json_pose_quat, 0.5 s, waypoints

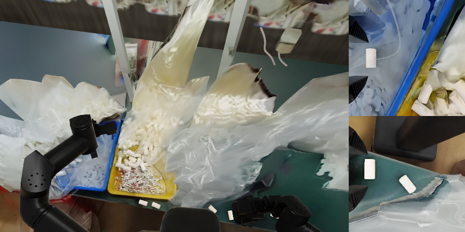R 204 -240 53, -3 40 -92, 99 11 1, 49. L 469 434 93, -6 12 -99, -93 -38 1, 54. Camera 22 35 1252, 49 1 -87, 2 -100 0
{"right": {"position": [0.204, -0.240, 0.053], "rotation": [0.148, -0.654, -0.728, -0.142], "gripper": 0.049}, "left": {"position": [0.469, 0.434, 0.093], "rotation": [0.034, -0.828, 0.556, 0.059], "gripper": 0.054}}

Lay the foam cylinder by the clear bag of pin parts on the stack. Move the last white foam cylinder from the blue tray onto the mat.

{"right": {"position": [0.201, -0.231, 0.016], "rotation": [0.151, -0.662, -0.721, -0.140], "gripper": 0.050}, "left": {"position": [0.467, 0.442, 0.054], "rotation": [0.023, -0.837, 0.543, 0.069], "gripper": 0.047}}
